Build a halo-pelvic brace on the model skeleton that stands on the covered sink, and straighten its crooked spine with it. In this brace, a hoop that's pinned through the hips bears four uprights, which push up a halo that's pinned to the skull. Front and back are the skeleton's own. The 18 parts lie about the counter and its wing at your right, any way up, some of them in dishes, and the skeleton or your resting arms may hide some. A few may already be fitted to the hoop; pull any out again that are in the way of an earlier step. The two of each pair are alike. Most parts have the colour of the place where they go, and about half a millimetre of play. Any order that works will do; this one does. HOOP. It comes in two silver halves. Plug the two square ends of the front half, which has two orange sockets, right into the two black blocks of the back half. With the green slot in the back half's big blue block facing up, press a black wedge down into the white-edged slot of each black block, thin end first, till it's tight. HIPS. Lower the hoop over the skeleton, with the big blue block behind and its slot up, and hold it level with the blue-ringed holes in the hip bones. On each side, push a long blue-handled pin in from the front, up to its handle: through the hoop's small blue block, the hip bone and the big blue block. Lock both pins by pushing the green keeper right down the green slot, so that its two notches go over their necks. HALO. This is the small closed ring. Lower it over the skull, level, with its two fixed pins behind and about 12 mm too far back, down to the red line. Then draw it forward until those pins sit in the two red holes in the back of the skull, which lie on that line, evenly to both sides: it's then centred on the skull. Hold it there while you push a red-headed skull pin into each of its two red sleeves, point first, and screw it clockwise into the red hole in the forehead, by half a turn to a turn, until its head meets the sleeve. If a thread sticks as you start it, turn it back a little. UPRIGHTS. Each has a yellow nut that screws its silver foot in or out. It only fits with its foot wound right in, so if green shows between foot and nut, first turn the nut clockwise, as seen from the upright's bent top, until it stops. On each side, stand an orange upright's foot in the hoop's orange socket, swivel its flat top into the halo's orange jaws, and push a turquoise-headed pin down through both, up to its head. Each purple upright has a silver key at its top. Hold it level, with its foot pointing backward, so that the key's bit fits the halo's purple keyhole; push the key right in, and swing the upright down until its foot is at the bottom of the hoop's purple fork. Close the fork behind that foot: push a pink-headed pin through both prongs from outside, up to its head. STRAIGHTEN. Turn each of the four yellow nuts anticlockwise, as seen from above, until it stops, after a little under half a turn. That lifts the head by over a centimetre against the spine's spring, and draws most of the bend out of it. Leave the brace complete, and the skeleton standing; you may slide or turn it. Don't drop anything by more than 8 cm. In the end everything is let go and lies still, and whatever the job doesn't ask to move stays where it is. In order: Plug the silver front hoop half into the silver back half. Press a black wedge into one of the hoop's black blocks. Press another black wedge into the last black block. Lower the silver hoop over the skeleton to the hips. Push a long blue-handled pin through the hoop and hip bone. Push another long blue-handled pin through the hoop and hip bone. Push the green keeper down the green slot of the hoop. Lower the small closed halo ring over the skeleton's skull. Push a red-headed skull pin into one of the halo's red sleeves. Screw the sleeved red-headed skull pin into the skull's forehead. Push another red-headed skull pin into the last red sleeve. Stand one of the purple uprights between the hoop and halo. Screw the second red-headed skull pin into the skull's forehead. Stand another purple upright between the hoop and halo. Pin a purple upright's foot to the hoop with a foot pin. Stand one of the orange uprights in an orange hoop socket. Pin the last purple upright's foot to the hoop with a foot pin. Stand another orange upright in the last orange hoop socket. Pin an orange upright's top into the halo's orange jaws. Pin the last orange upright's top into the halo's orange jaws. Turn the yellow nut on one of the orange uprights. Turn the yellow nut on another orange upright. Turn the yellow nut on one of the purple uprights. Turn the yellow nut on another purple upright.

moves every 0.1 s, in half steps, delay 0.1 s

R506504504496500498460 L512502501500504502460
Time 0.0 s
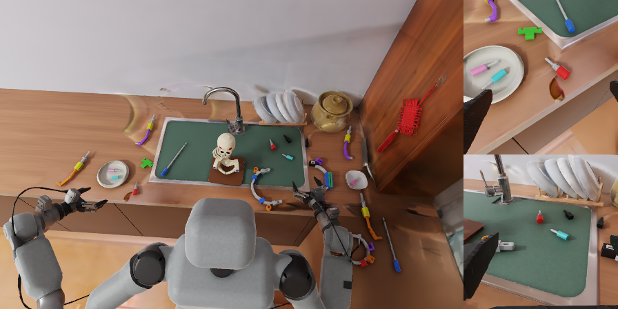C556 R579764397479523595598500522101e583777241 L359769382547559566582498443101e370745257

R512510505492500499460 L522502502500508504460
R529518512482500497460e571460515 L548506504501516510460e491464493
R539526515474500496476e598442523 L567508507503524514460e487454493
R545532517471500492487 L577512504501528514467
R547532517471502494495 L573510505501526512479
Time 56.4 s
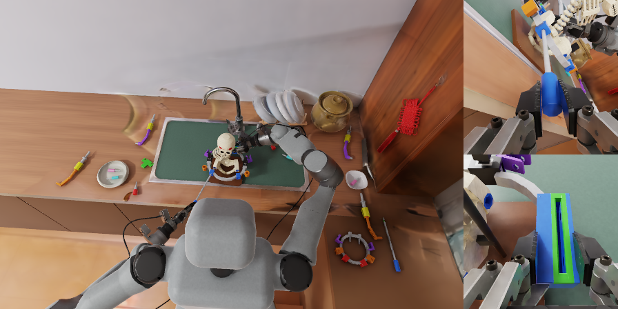C556 R497791454423562514517500598031e582702369 L458789379562515577545413480016e367734255

hold
hold
L506500506
L511500511502498500490
L513500513
L513500513502498498490
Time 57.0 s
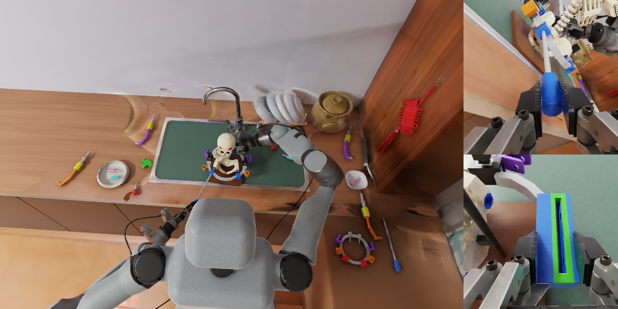C556 R498791453423562514517500598031e582702369 L459789380562514577545413480016e368736256

L509502517
L507502518
L507500518
L507498518
L507498518
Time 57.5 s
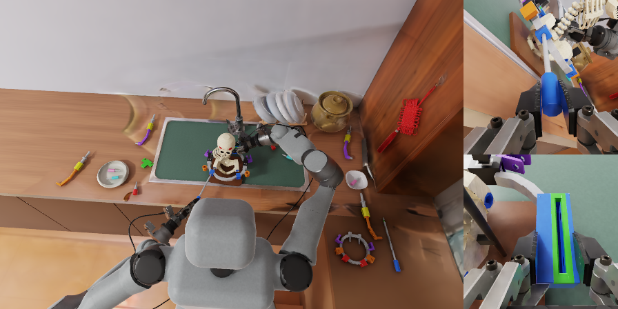C556 R498791453423562514517500598031e582702369 L461789384561513578545413480016e368741258

L507498518
L507498516
L505498514
L505500512
L505500512
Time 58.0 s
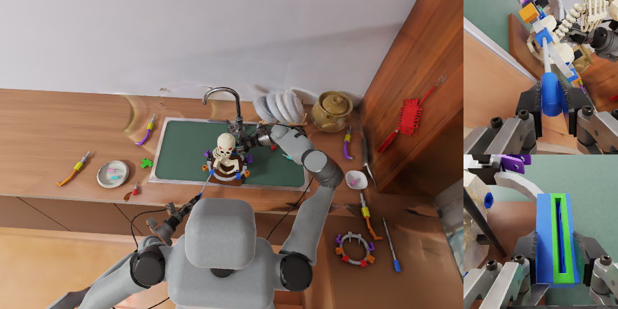C556 R498791453423562514517500598031e582702369 L463789388561513578545413480016e367745261

L505500512
L507500512
L504498506
hold
hold
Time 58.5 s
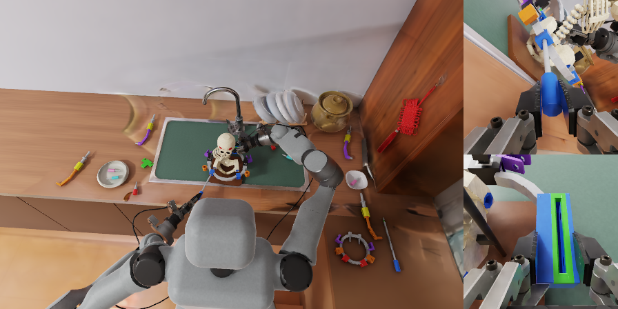C556 R498791453423562514517500598031e582702369 L464789390561513578545413480016e368748263

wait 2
L504498506
L507498514
L509498517
L509500517
L509500517
